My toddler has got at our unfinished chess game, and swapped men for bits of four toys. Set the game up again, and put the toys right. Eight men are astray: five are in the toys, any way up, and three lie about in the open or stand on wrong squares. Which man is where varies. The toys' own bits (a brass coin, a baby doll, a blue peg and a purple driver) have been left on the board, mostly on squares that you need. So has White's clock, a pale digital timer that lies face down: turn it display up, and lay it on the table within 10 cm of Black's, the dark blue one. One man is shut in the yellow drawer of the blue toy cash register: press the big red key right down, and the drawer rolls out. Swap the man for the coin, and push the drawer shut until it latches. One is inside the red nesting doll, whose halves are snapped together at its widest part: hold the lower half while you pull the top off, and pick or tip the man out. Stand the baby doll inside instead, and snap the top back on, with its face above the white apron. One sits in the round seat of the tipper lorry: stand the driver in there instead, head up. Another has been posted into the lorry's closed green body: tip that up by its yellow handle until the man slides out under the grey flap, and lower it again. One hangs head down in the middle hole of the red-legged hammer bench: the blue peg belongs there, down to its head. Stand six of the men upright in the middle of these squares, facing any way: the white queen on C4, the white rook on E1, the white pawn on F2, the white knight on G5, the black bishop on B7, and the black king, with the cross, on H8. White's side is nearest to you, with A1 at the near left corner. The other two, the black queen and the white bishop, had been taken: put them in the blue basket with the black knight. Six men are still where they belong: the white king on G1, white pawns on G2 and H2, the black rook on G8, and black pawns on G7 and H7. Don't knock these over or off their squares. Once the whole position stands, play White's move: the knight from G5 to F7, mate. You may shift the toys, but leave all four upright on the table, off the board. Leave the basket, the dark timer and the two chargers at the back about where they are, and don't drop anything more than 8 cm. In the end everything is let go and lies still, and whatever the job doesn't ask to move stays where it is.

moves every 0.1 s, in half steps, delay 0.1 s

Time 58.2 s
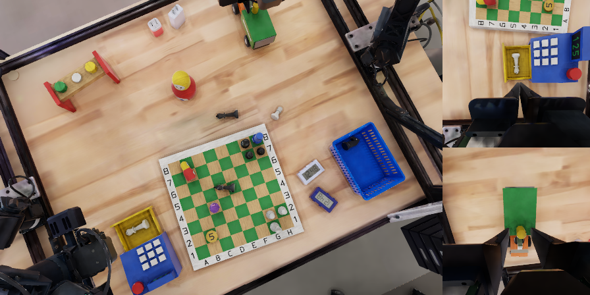C584 R518657351506599484405501469036 L437655217522597511539502408000

hold
hold
R500500500500498500473 L494494529501496502540
R500500500500498500473 L487490559502492505540
R500500500500500500483 L482490572506492508534
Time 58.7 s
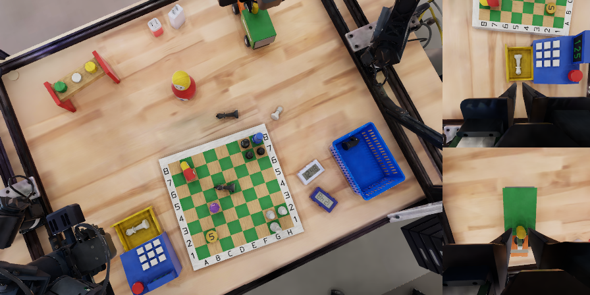C584 R518657351506599484405501469014 L436653223521597512542503409030

R501496497509500505495 L479490571504490509514
R503492492519500507495 L481488570503486507500
R504488489523500507495 L482488572501484508500
R501492493515500504490 L488492547502490504500
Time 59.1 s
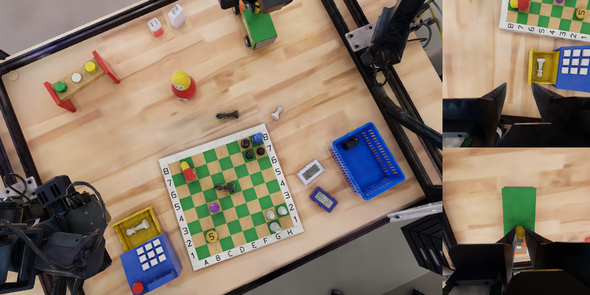C584 R518656350503600494405500469014 L432651237514598516550507413043

R502494495516500506490 L487492550500490504500
R505492491519502507504 L483490560499488507500
R506490489523500507500 L480488573500484509500
R504494494515502504500 L488492545501490506500
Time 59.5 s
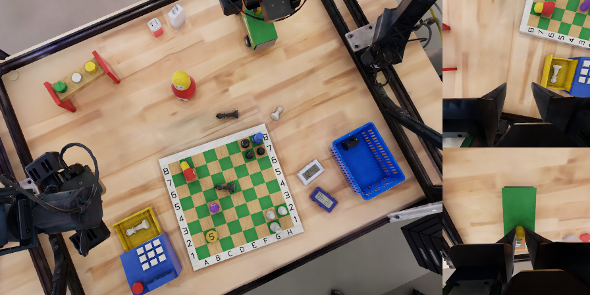C584 R519654348498600506405500469014 L429649248509598516556509417043

R503494492516500506490 L488492547500490504500
R504492489519500507490 L483490560498488505500
R505490487523500507504 L480488573497486508500
R503494492515502504500 L486494546498492505500
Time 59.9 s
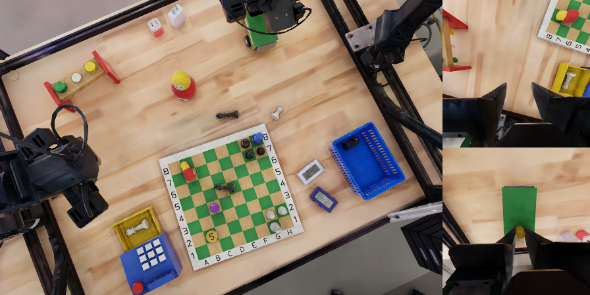C584 R519652346494598519405500468014 L427647259504599515562510422043

R503496492516502506490 L488492545497494503500
R506496489519500507490 L484490558496496506500
R507494486523500507504 L482488572496494506500
R503496492515502504500 L488492547
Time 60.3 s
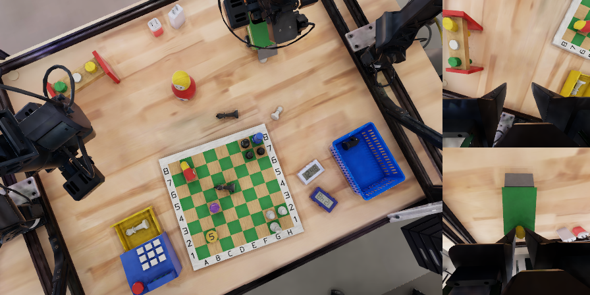C584 R520651344490594531405500468014 L424645270500599513565510424043

R505498491515502504500 L488492547497500503500
R507498490519500507490 L484492558495502504500
R507496486523500507490 L479488571495502504500
R506498493515502504504 L488492547
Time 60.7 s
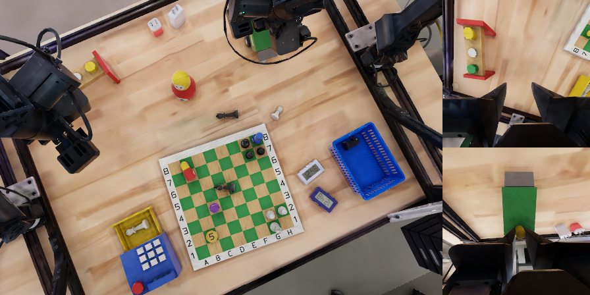C584 R521650342486589543405500468014 L421644281498599510564509424043

R505500491515502504500 L490492546496504502500
R506500489519500507500 L484492558495508502500
R509498485523500507490 L480490573495512502500
R507500490515502504490 L488494545495508502500
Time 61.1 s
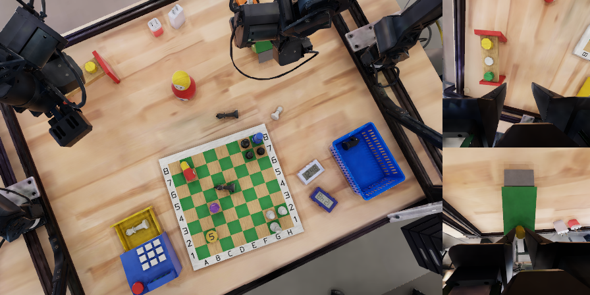C584 R521649340482582554405500468014 L418642293498600507561507421043

R503500497505500502504 L489496544495510502500
L488496551494514501500
L484496558496516500500
R501502502502500499490 L488496545498512501500
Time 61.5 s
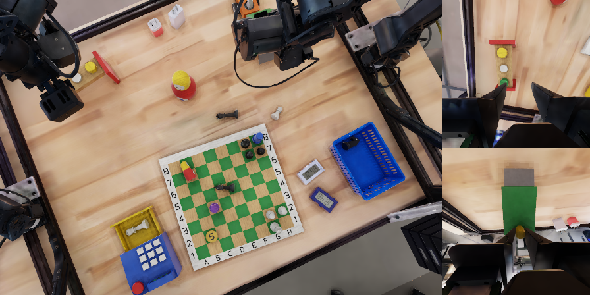C584 R522649339481581556405499469014 L416641302498600504554504416043

L493498527498506501500
R502502499499500498504 L495504522497510499500
L496508520496512500500
L496508520497512499500
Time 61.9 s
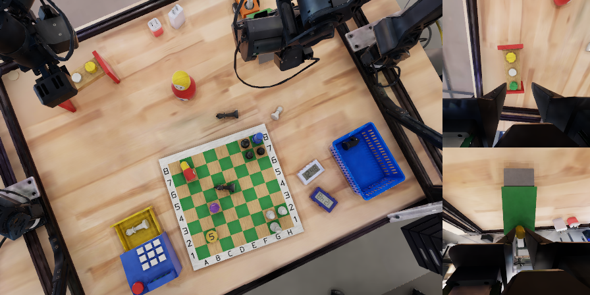C584 R522649339481581556405499469014 L415642308499600502548502412043

R500502500500500500490 L497508517498510501500
L497506512498508501500
R500502500500500500504 L498506510498508501500
L497504508498506501500
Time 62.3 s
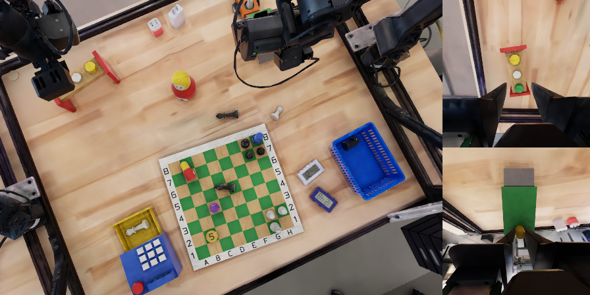C584 R522649339481581556405499469014 L414643310499600500543501410043

L497506508497506499500
R502500499500500500490 L498504510
L499504507500504500500
R500500500500500500504 L500502504
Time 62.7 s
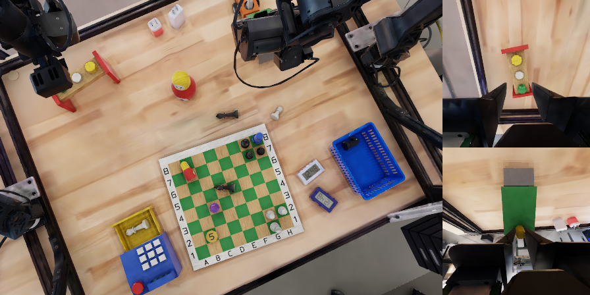C584 R522649339481580556405499469014 L414644312499600499540500408043

hold
hold
R502500499500500500490
hold
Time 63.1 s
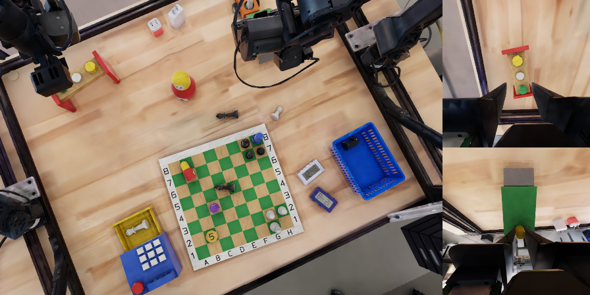C584 R522649339481580556405499469014 L414644312499600500539500408043

R494504516486500493504
R488504532471498489500
R487506539464498488490
R487506539466498487490
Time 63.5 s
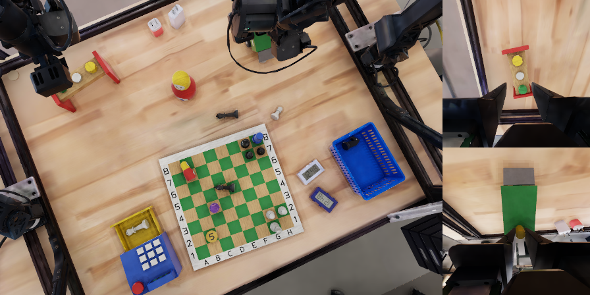C584 R520650344486590542405500468014 L414644312499600500539500408043

R486506537466498489504
R484508538466498489500
R486508537466498489490
R487506530470500492490
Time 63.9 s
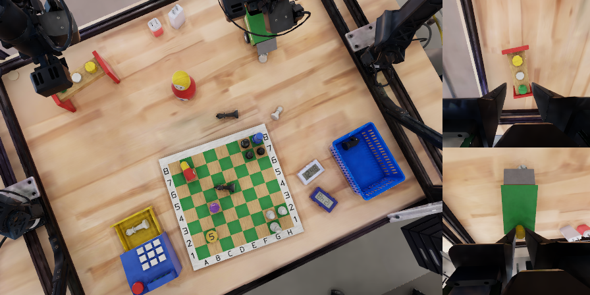C584 R518653351495598518405501469014 L414644312499600500539500408043

R492506521480500494504
R492506517480500494500
R492506512477498493490
R494506511480498494490
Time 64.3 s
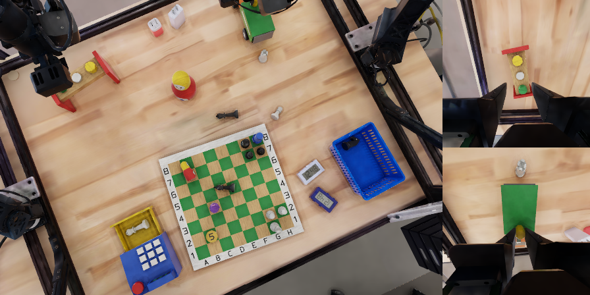C584 R517655355500600502405501470014 L414644312499600500539500408043

R496502506488500497504
R495502504490500498500
R496504506489500496490
R496504506488500497490
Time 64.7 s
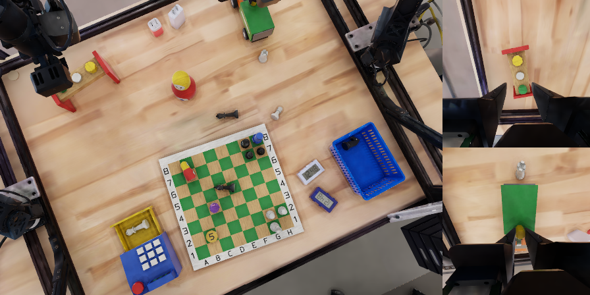C584 R516656356504600493405501469014 L414644312499600500539500408043

R496504506486498498504
R496504506485498496500
R497502503490500498490
hold
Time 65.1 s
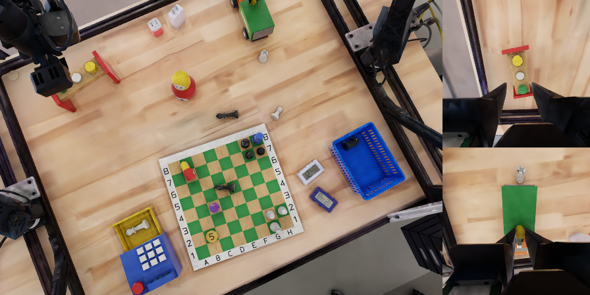C584 R516657356506598483405500469014 L414644312499600500539500408043

R498502501500500500504
hold
hold
R499500503502500499490
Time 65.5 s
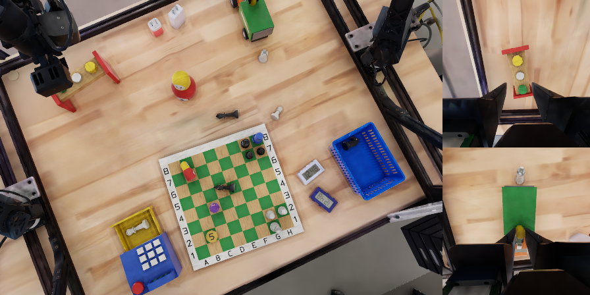C584 R516657356506598483405500469014 L414644312499600500539500408043

hold
R499500503501500502504
hold
hold
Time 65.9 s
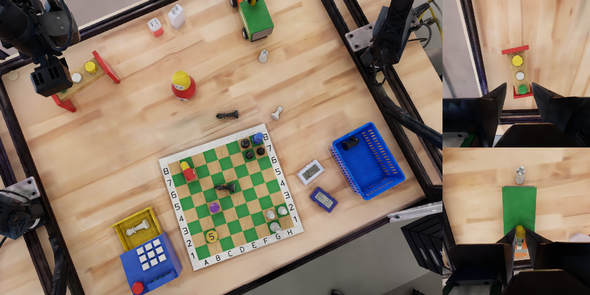C584 R516657356506598483405500469014 L414644312499600500539500408043

R498498501502500499490
hold
R497500503500500500523
R500500500500500500523
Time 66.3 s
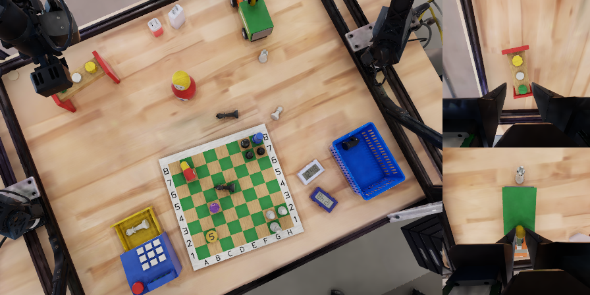C584 R516657356506598483405501469017 L414644312499600500539500408043

R498498501501500502518
hold
hold
hold
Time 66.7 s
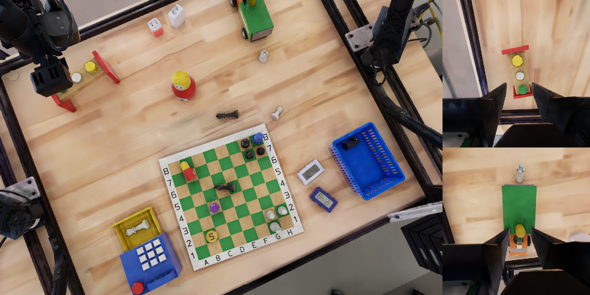C584 R516657357506598484405500469036 L414644312499600500539500408043

hold
R500476504
R499456507
R506444484497500499500
R514444458495500498500
R518468439492496497500
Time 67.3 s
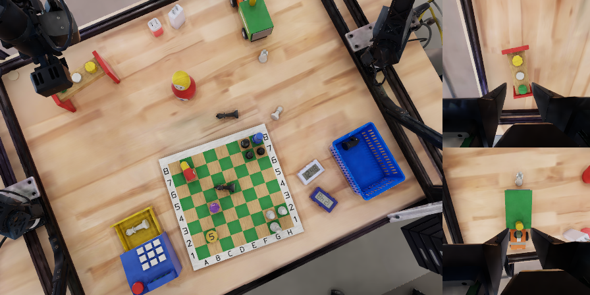C584 R517648354506598482405501469036 L414644312499600500539500408043

R519490436493494499500
R520502443495494498500
R512500464
R507500473497498499500
